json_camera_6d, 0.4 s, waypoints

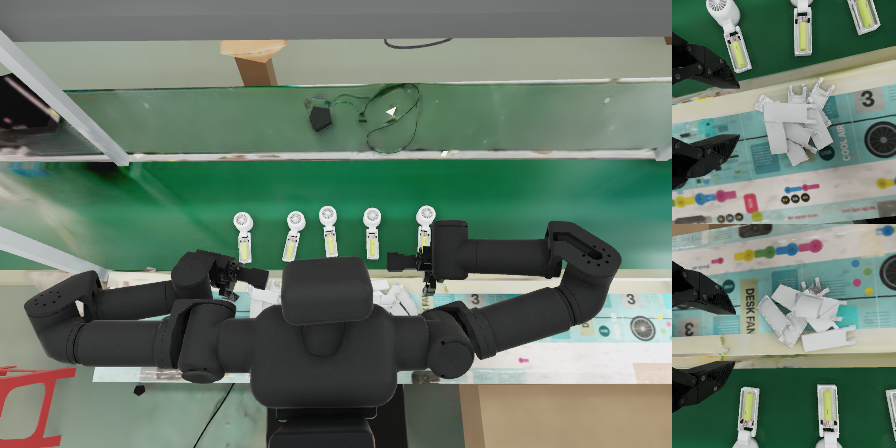R 267 159 1193, 7 37 92, 5 -93 37, 63. L -289 180 1193, 2 34 94, -20 92 -33, 63. Camera 1323, -1 -33 -94
{"right": {"position": [0.267, 0.159, 1.193], "rotation": [-0.996, -0.019, 0.085, 0.050, -0.927, 0.372], "gripper": 0.063}, "left": {"position": [-0.289, 0.180, 1.193], "rotation": [0.980, 0.175, -0.090, -0.196, 0.922, -0.333], "gripper": 0.063}}

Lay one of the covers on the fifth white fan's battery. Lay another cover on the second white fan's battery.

{"right": {"position": [0.185, 0.171, 1.195], "rotation": [-0.972, 0.024, 0.233, 0.095, -0.869, 0.486], "gripper": 0.051}, "left": {"position": [-0.288, 0.179, 1.195], "rotation": [0.919, 0.364, -0.152, -0.394, 0.864, -0.313], "gripper": 0.052}}
